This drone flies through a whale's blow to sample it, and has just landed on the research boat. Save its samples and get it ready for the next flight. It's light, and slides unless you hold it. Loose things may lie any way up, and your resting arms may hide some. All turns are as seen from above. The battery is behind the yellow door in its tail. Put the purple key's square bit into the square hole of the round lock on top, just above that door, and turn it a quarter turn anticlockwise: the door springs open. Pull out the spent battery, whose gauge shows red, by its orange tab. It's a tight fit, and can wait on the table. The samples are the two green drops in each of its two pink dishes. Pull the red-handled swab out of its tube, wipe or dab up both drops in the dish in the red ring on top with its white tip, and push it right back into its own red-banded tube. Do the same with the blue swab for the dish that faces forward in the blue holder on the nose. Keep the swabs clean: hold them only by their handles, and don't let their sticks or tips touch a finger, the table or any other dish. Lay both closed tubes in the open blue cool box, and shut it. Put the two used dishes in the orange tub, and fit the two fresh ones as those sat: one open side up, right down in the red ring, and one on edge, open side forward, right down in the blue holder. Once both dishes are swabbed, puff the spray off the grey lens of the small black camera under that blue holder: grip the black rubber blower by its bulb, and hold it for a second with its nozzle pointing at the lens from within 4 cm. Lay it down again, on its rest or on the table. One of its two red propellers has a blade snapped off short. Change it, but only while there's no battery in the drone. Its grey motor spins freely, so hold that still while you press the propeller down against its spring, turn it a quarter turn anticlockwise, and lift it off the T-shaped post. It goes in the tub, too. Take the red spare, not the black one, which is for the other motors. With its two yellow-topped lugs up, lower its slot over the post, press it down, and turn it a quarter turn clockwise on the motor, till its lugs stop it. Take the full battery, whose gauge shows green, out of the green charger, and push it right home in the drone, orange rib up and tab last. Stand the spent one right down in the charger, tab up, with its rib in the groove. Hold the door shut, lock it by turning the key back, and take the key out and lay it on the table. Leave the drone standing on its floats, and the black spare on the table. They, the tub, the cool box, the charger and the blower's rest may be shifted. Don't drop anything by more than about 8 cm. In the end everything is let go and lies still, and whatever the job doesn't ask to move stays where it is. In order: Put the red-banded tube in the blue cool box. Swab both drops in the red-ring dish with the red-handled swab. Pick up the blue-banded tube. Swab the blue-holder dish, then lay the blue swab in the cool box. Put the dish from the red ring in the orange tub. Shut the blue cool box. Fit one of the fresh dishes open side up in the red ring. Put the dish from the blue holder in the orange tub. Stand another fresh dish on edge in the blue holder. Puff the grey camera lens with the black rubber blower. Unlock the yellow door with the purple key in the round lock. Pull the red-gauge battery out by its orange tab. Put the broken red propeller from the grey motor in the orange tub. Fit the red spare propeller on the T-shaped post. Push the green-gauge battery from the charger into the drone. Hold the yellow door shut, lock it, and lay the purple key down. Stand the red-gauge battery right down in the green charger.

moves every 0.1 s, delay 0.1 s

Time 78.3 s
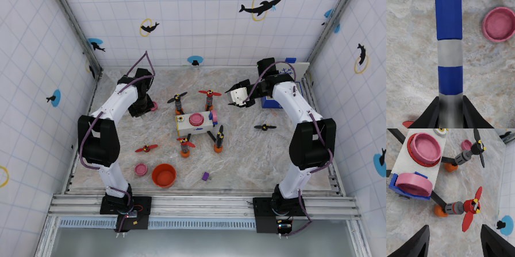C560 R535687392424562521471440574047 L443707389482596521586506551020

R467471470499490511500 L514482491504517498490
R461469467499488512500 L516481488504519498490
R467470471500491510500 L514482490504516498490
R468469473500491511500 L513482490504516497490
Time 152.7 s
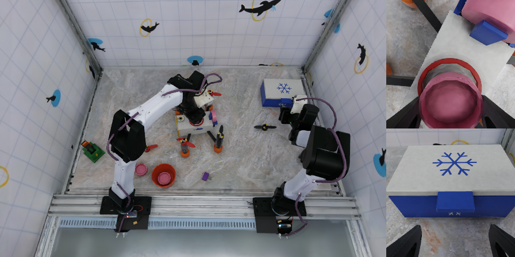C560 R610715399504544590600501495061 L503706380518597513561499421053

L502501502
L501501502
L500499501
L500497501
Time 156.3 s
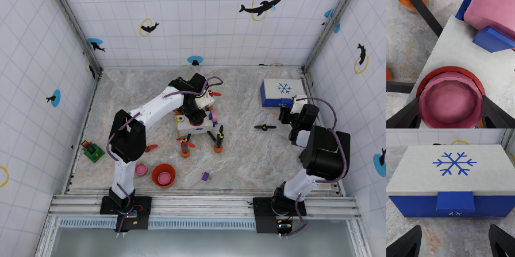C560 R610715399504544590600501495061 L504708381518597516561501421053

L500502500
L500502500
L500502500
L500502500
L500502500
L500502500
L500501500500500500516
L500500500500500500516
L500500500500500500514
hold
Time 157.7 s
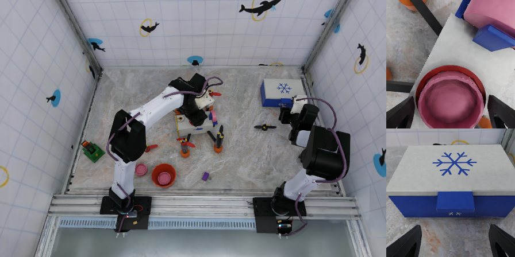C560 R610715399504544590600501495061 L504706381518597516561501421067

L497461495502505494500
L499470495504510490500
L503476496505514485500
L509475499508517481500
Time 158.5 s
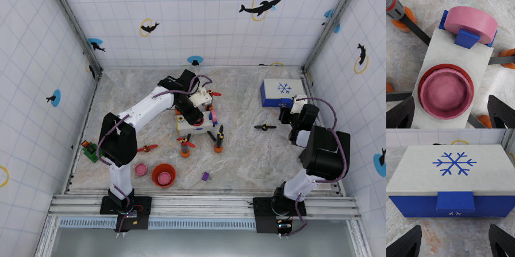C560 R610715399504544590600501495061 L505702380538592514546495411067

L523469506514519474500
L523467505515519474500
L520467505513516478500
L518468504513515479500
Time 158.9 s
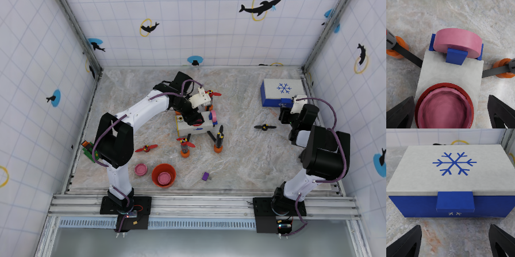C560 R610715399504544590600501495061 L509703381555582513531494405067

L518469504513515479500
L516472502512514480500
L513471502510511484500
L510470502509508487500
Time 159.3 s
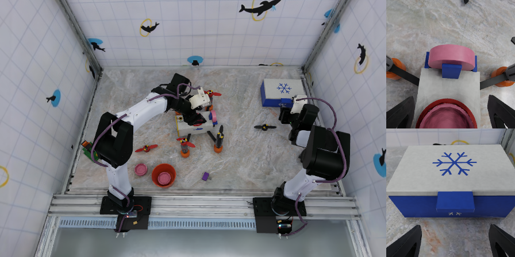C560 R610715399504544590600501495061 L512703381567574511521496402067

L508471501508506490500
L505474500506505492500
L503475500505504493500
L503475500505503493500
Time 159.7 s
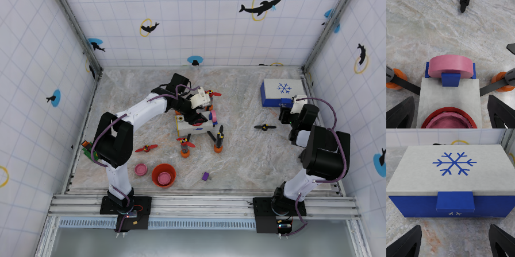C560 R610715399504544590600501495061 L513701382571570510517498401067

L503477501505502494500
L503481500504502495500
L502490500502501497500
L501498501
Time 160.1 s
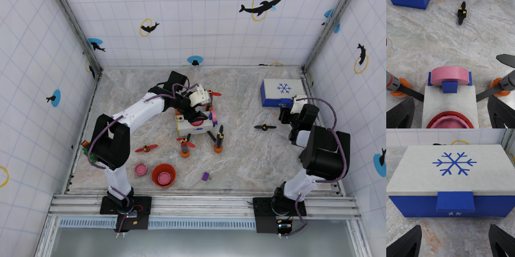C560 R610715399504544590600501495061 L514696382574566512515501401067

hold
hold
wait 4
L506509504501500501500
L511517507503499501500
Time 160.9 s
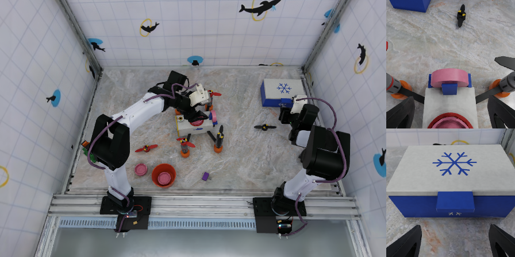C560 R610715399504544590600501495061 L514695382575565512514502401067

L511518507
L512527506
L513535501498499504500
L513539499496499504500
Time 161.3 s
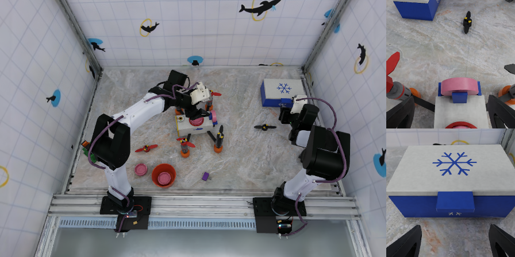C560 R610715399504544590600501495061 L517695385577562516514508401067

L513536499496499504500
L512531500496498504500
L511528500496498504500
L511526499496498504500
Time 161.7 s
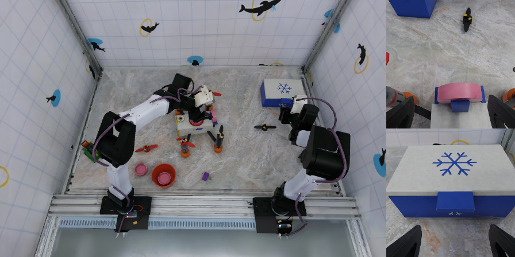C560 R610715399504544590600501495061 L520699385577562515513508401067

L508524499496498504500
L508524498495498504500
L507524497494499503500
L507524496494499503500
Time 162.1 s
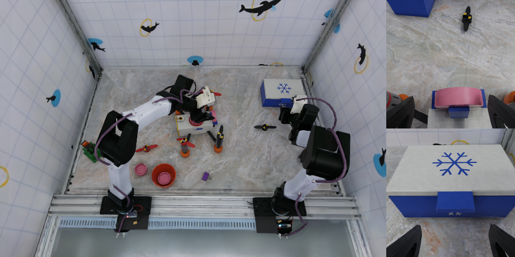C560 R610715399504544590600501495061 L521701385576563515514507401067

L506522496495499503500
L506519496495499503500
L505518496496499503500
L505518496496499503500
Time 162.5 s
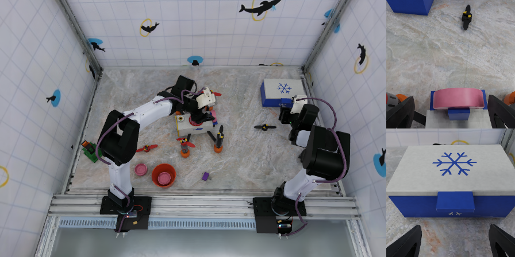C560 R610715399504544590600501495061 L521702385576563514514506401067

L505518496496499503500
L505519496495499503500
L503517497496499503500
L500512499497499503500
L499505500
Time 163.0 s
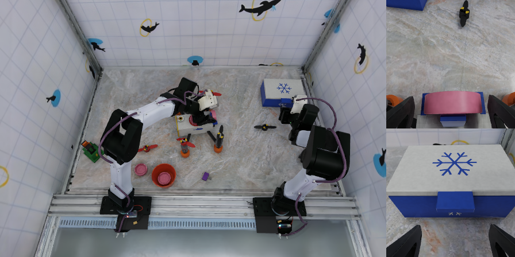C560 R610715399504544590600501495061 L523706384575565512514503401067

L499502500
hold
hold
hold
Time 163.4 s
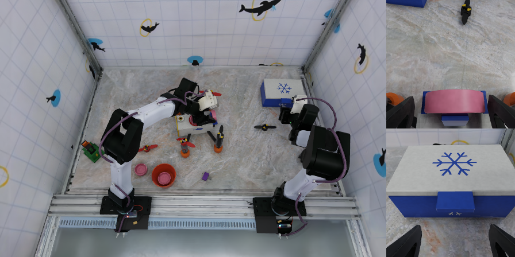C560 R610715399504544590600501495061 L523706384575565513515503401067

L500501499500500500460
L500500499500500500460
L499500499500500500460
L499500500500500500460
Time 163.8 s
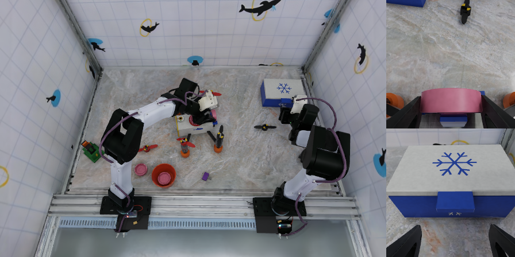C560 R610715399504544590600501495061 L523707384575565513514503401053

L499500500500500500460
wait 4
L499493500
L499486499
L499475500
L500463500
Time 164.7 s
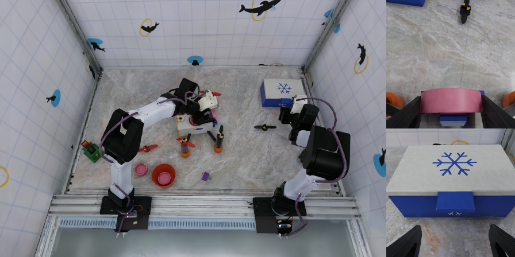C560 R610715399504544590600501495061 L523706384574566512514502401053

L490454484499498506490
L480450467499497512490
L473455455498497514490
L467461452498497514490
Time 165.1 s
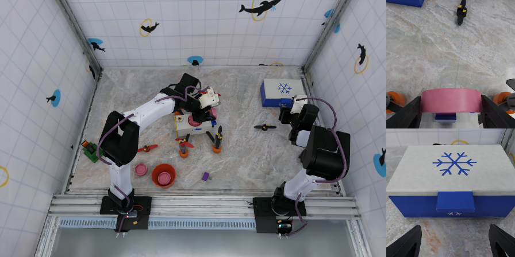C560 R610715399504544590600501495061 L522698380570571511515501401053

L464473456497496514490
L473485468498497511490
L475492465497498511490
L473492462496498511490
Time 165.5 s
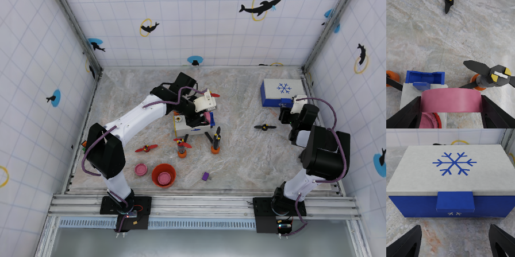C560 R610715399504544590600501495061 L514690369561578512517502401053

L470488457497497512490
L476484466499498508490
L475485465499498508490
L472490464498497510490
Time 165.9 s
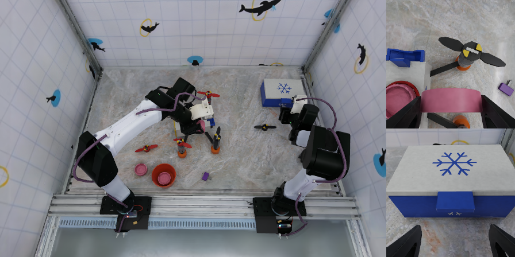C560 R610715399504544590600501495061 L508688359553584510517501401053

L469492457497497512490
L475491465498498509490
L472493466498498509490
L468498466498497511490
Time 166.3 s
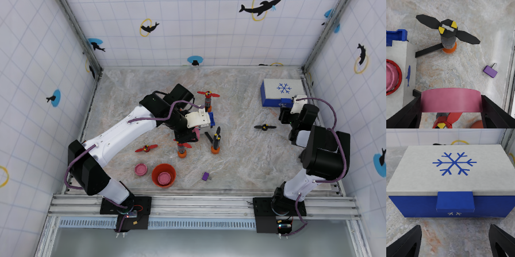C560 R610715399504544590600501495061 L502686349545589508518500402053

L463501460497497513490
L470498468499498510490
L468505472499497510490
L466513474498497512490
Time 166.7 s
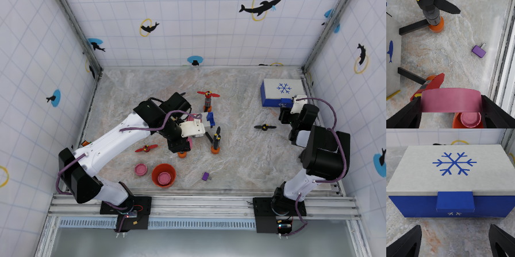C560 R610715399504544590600501495061 L494687339535593507519500402053

L462519470497497515490
L470511477499497511490
L470512479499497511490
L468516479500497511490
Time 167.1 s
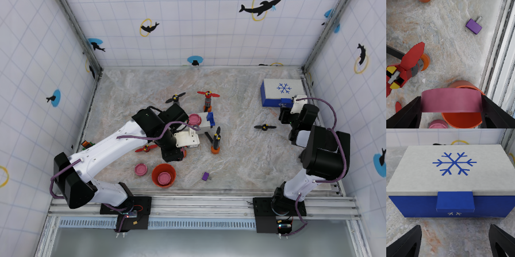C560 R610715399504544590600501495061 L487693332524597504521499402053

L465520477499498513490
L470516480499498511490
L475512486500498510490
L478511488500498509490
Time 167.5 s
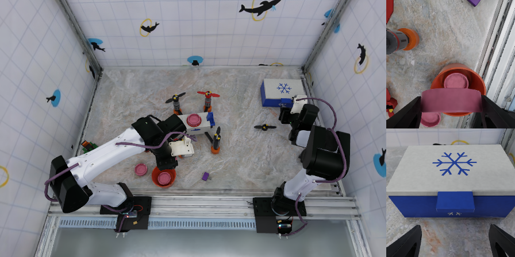C560 R610715399504544590600501495061 L480700327513599502522499402053

L479511488500498509490
L481509489500498508490
L483506490500499507490
L484504492500499506490
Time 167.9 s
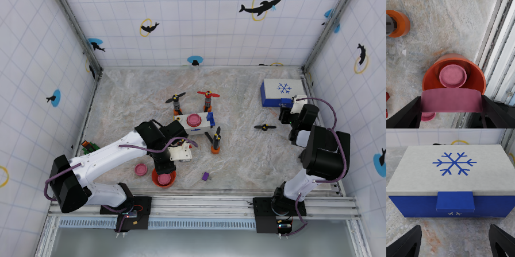C560 R610715399504544590600501495061 L477704324506600500523499403053

L485504492500499505490
L485504492500499506490
L485504491500499506490
L486503492501499505490
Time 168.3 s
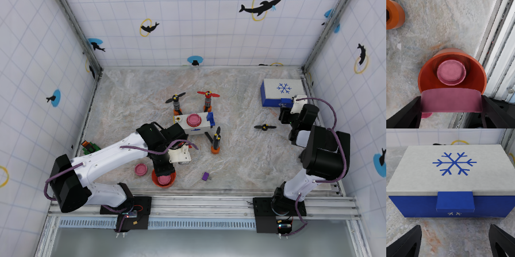C560 R610715399504544590600501495061 L475706323503600500524499403053

L487502494501499504490
L489499495501500503490
L491497496
L491497496
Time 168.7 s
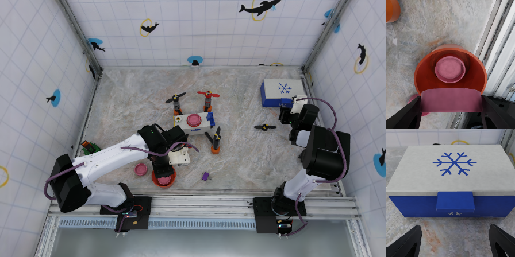C560 R610715399504544590600501495061 L474708322500600499524499403053

L491496496
L491497496
L492497496
L493499497
L495500498
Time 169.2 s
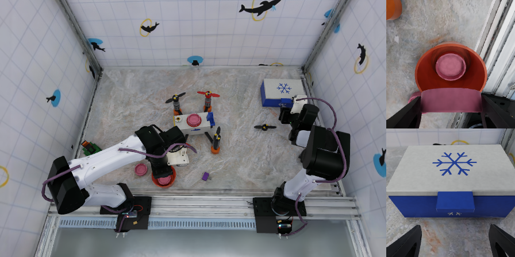C560 R610715399504544590600501495061 L473707322500600501524501403053

L497500499
hold
hold
hold
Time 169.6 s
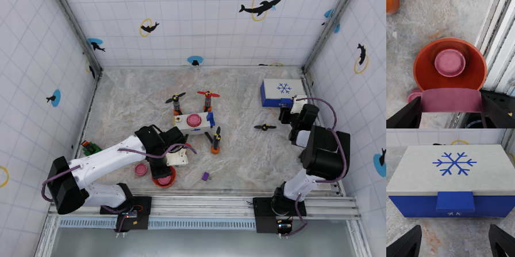C560 R610715399504544590600501495061 L472707321499600500524501403053

hold
L501509500
L500518501
L502525502
L507526505502500497490
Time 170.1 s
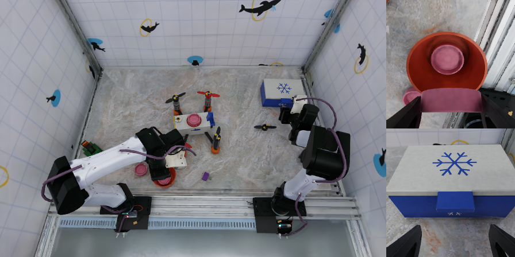C560 R610715399504544590600501495061 L469711319495600498524499403053

L510526508503500496490
L511527509503500495490
R486496497499497500500 L511523509503500496490
R471492494497495499500 L511519509503500496490
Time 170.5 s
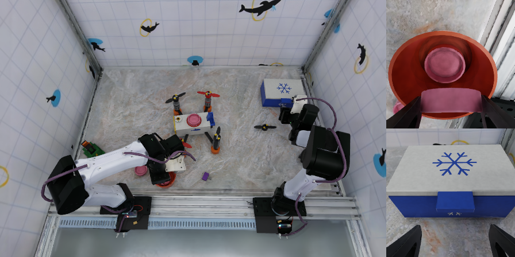C560 R610715400504544590600501495061 L468718319496600498524499403053

R459489492496492498500 L511516509502500496490
R468489491497494498500 L510512508502500497490
R470494490495495498500 L509508507
R468500490492495497500 L509505506
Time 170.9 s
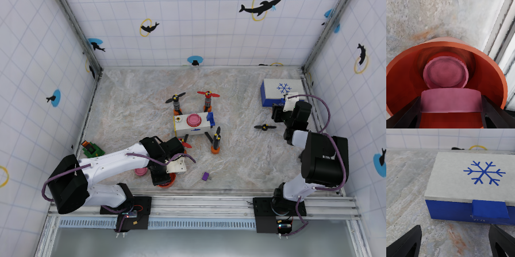C560 R599710400497544590600500504061 L469722320498600500524500403053

R459498491491493496500 L507505506
R470495493494495497500 L506505505
R473490497496496496500 L506505505500500499514
R470488499496496496500 L505504504500500499510
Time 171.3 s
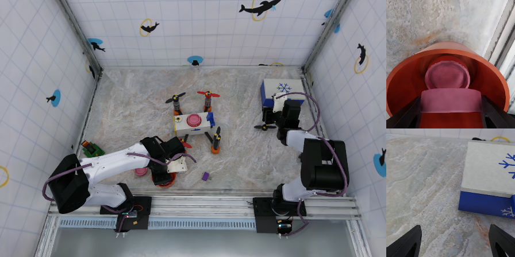C560 R587711397491551586599499512061 L470723320498600500524501403053

R461485500496493496500 L503502502500500499509
R471485500497495497500 L502500501
R474485499497496497500
R471487497496496497500
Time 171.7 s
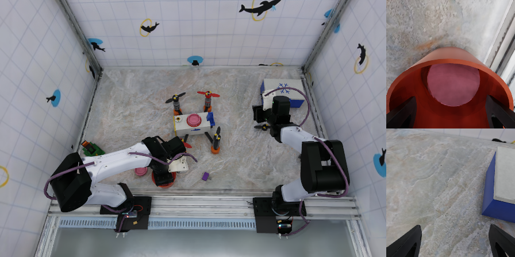C560 R575709398485555582598496520061 L471723321499600501524501403064

R460485497496493497500
R471486498497495498500
R473487498496496498500 L499492500
R471489497495496498500 L499485500
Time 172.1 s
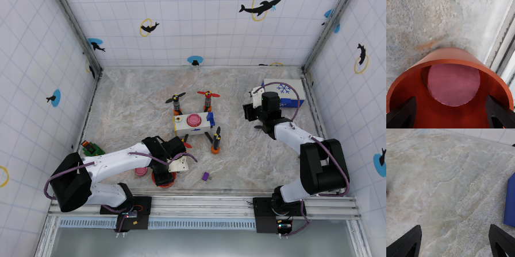C560 R564706398480558579596494529061 L471723321499600501524501403064

R462488497494495497500 L499477500
R470493497495496498500 L500477501
R473499496493497498500 L496473503502495499500
R472503495491497497500 L492471504503491498500
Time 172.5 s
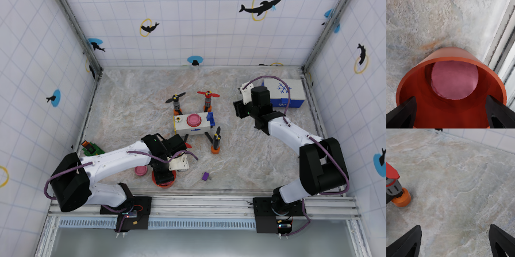C560 R552701398475559577593493536061 L472720322499600501524501403064

R463499496491495496500 L490465506505487496500
R470498497494496497500 L493471504504489496500
R473499496493497497505 L489474507504487497500
R472502494492497496505 L486476511503486498500
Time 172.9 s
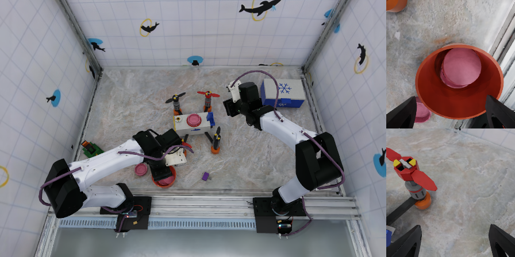C560 R541699398470563572590493544062 L471713324503600504533503406064

R462499495492495496500 L485473516505484497500
R471500494493496497500 L489476512505488497500
R473501492493497496500 L489479513505488497500
R472503490492497495500 L488481515504487497500
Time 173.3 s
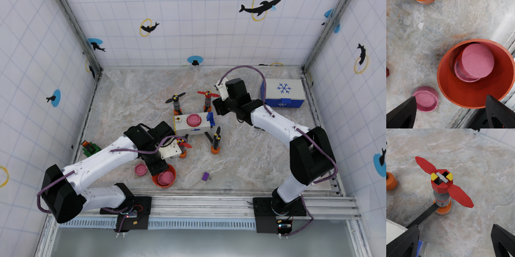C560 R529697397467567567586493550066 L467709328504600507545505411064

R463501490492495495500 L486479520505484497500
R472503490493496496500 L490481515505488497500
R475504487493497495500 L490481515505488497500
R475505483492496494500 L489481517506487497500
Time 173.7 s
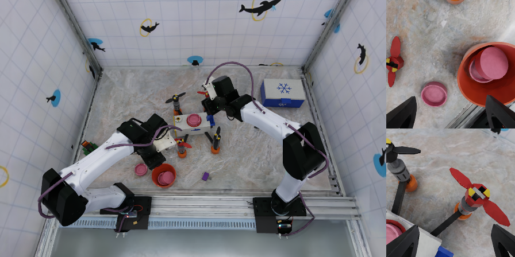C560 R517695395464571561582492557066 L463706334505599511558506419064

R466502481492495494500 L487479522507485496500
R474503483494496495500 L491482516506489497500
R479504480494496494500 L491482517506488497500
R480505476493496493500 L490482520506487496500
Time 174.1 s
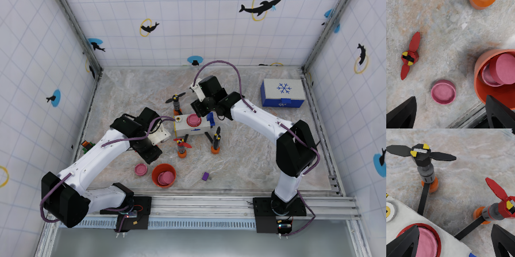C560 R506694390462574555577492564066 L459703339505599514568507427064

R474502472493494493500 L487479525507484496500
R479502476494495495500 L492483519506488497500
R483504474493496494505 L493484519506488497500
R484506471493496493505 L491484521506487497500
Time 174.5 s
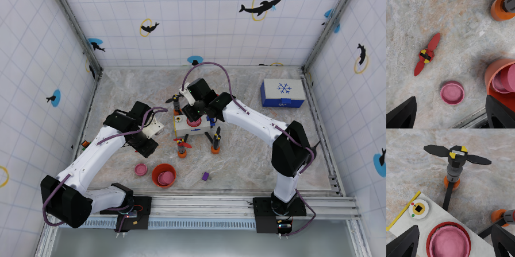C560 R497692383460577549571492570068 L455700344505598518577508436064

R479505466493494493500 L487482527507484496500
R484506471494495494500 L491483523507488496500
R484507471494495494500 L492484524507488496500
R484508471494495493500 L491483526508487496500
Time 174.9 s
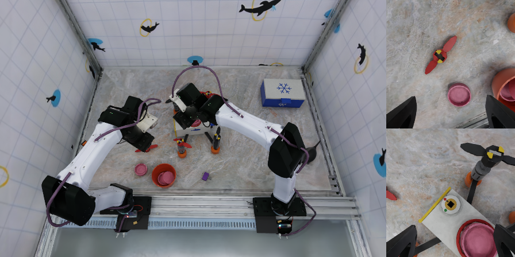C560 R489691374458580543564492576070 L451698349504598521585508447064

R479508466493494493500 L488480530509484495500
R484508471494495494500 L492482525508488496500
R485511470494496494500 L492482526508488496500
R485514470494496493500 L491482528509487496500
